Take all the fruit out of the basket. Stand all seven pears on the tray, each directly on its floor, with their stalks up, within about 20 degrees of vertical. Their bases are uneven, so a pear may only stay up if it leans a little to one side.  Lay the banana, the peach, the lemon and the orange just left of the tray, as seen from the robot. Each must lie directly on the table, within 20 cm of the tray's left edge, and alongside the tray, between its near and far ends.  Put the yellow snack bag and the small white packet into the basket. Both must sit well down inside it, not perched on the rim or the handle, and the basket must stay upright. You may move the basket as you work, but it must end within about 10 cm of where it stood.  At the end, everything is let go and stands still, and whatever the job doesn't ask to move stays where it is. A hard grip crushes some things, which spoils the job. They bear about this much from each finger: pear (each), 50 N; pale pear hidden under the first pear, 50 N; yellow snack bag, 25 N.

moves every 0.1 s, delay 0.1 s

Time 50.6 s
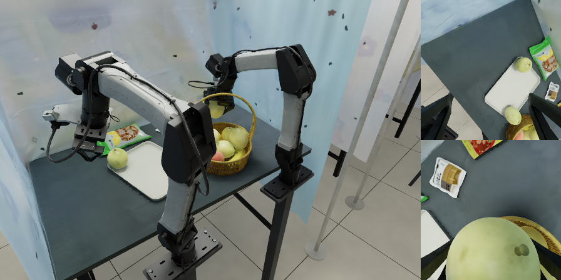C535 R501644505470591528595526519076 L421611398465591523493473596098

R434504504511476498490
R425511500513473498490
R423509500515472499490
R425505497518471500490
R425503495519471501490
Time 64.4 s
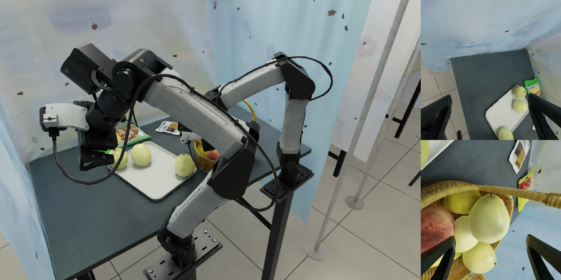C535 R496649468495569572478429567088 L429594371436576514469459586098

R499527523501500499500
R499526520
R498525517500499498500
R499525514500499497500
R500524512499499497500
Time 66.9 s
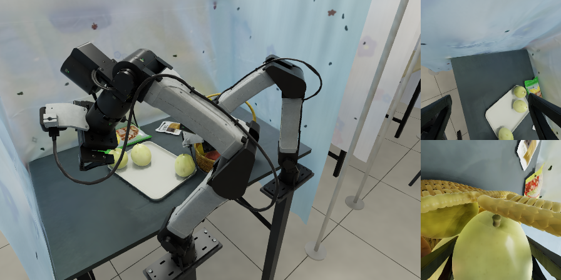C535 R497661479497569573477429566075 L428594371436576514469459586098

R500499499499500500487
R500499499499500500493
R500499499499500500493
R501494500501501501493
R501489500503502501490
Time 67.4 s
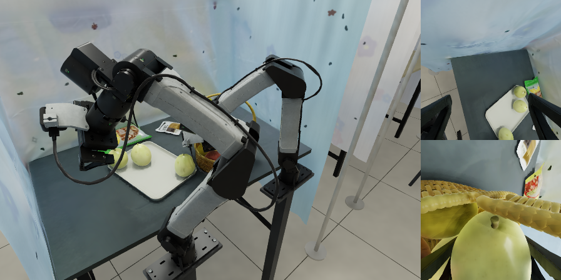C535 R497661479497569573477429566073 L428594371436576514469459586098

R502486497503502501490
R503484495503502500490
R503481493503501500490
R502478490504501500490
R502475489504501501490
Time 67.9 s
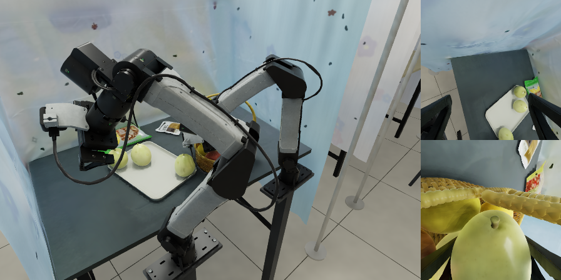C535 R498660477499569572477430567073 L428594371436576514469459586098

R501472489504501503490
R499469491505501504490
R497467491505501505490
R495468491504501506490
R495470491503501507490
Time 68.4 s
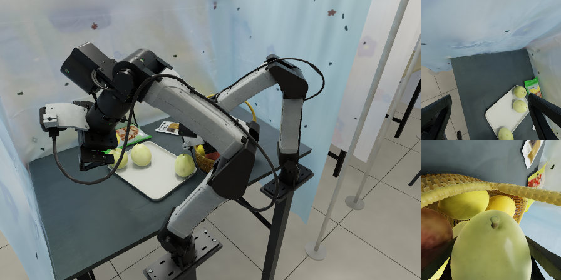C535 R498657471500570571474431568073 L428594371436576514469459586098

R497474495503501506490
R498477498504501506490
R498478501504501505490
R497479502504500506490
R496479502504500506490
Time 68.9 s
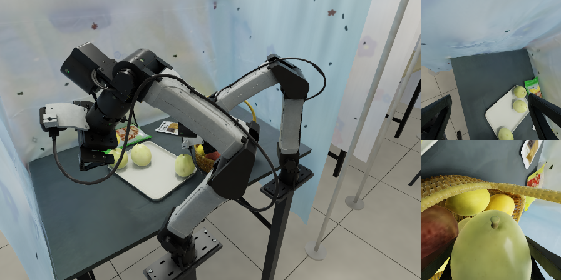C535 R498656469500571571475432568073 L428594371436576514469459586098

R495479502504500506490
R496481502504500505490
R497487503504500503490
R500493503504500501490
R501497503
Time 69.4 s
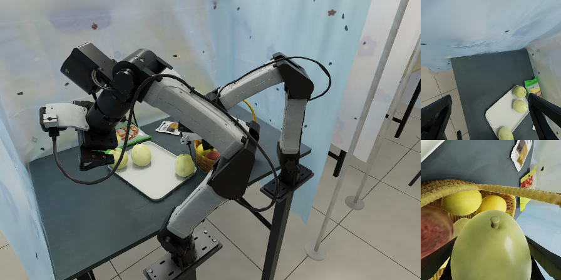C535 R497651469496569572479429567073 L428594371436576514469459586098

R500499502
hold
hold
hold
hold
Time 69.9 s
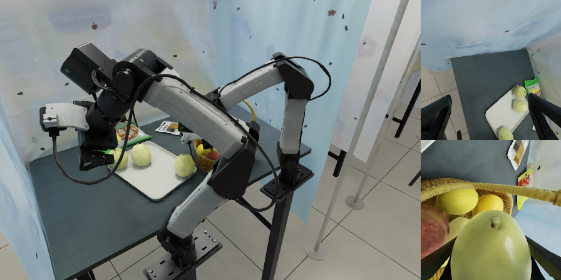C535 R497650470497568574479428566073 L428594371436576514469459586098

R505496496499502500490
R511490492499504500490
R510481481499505506490
R508473472500507513490
R489466464500508523490
R473463462500510531490
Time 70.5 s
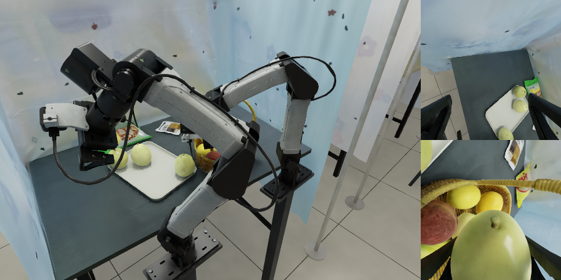C535 R498645462493568573486426566073 L428594371436576514469459586098

R460468464500513535490
R455476468500514535490
R453489471500515532490
R452496473500514531490
R449497475499514533490
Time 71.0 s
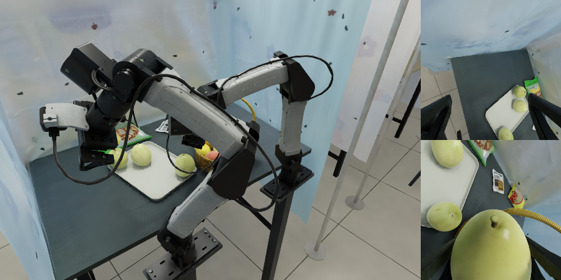C535 R481631447472561574526430567073 L428594371436576514469459586098

R445497476499514536490
R440501479498514538490
R437505480498514539490
R436512484498514539490
R435515487498513540490
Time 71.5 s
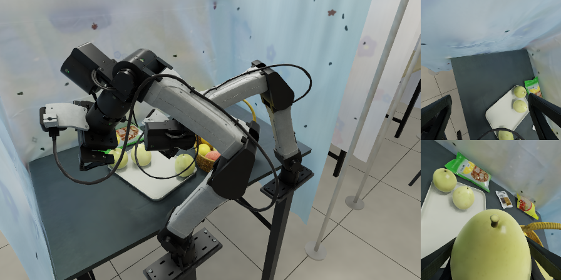C535 R462631437461548579561449561073 L428594371436576514469459586098

R434521492498514541490
R434525495497514541490
R439537506498514537490
R446548515499514531490
R461550526500513522490
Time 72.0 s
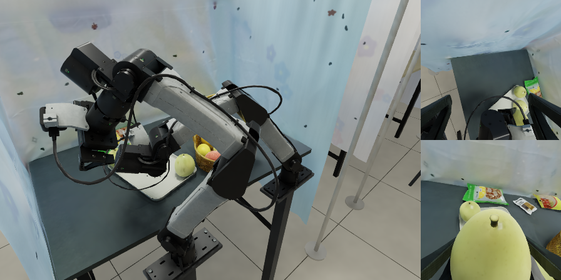C535 R439641433456533584583480552073 L428594371436576514469459586098

R471546532500512516490
R481535529500510512490
R484526523501508511490
R488523515501505508490
R492524510501503505490
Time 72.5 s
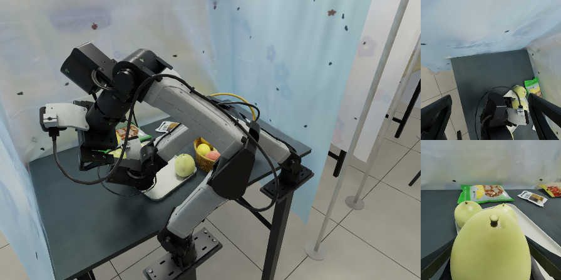C535 R432655442462527588591492541073 L428594371436576514469459586098

R495522508501502503490
R497520508
R498520508
R499521508502502499490
R500521508502502498490
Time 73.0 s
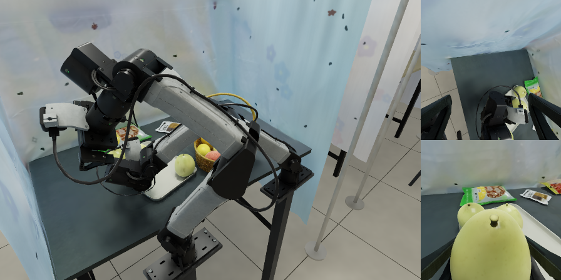C535 R430656442461526589591497541073 L428594371436576514469459586098

R500519508501502497490
R501512506
R501504503
R500498500
R500497498
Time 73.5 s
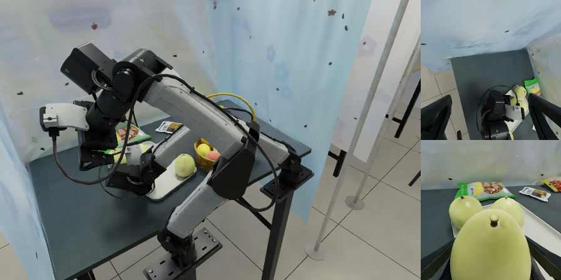C535 R430662444464526590592494539073 L428594371436576514469459586098

R500497498
R500497498
R500497498
R500497499
R500497499
R500497499
R500497499
R499497499
R499497499
R499497500
R499497500
R499497500
R499497499
R499498499
hold
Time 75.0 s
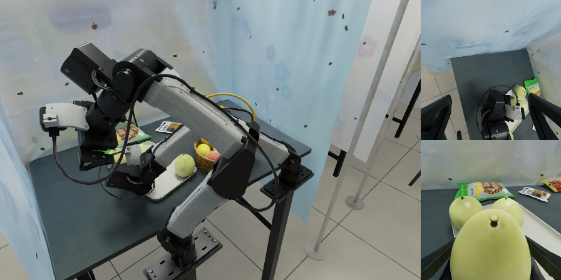C535 R430662444464526590592494539073 L428594371436576514469459586098

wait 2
R498504501501500502490
R496508502501500504490
R497516503502500503490
R499525502
R502531502
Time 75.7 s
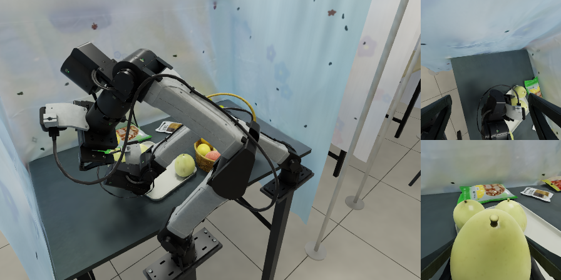C535 R429661444463524590592499539073 L428594371436576514469459586098

R503535502502500496490
R503535502502500495490
R504532502501500496490
R503528502501500497490
R503524502
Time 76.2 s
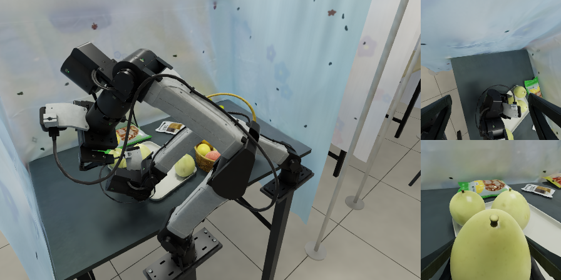C535 R429667444463523590592497538073 L428594371436576514469459586098

R503522502
R503521502
R503521502
R504521502501500497490
R504521502501500497490
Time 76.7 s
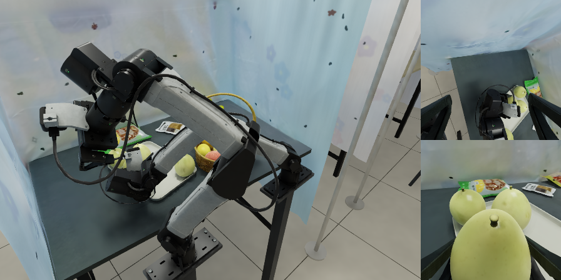C535 R429667444463523590592498539073 L428594371436576514469459586098

R504520502
R504518502501499497490
R503512502
R501504501
R499502501
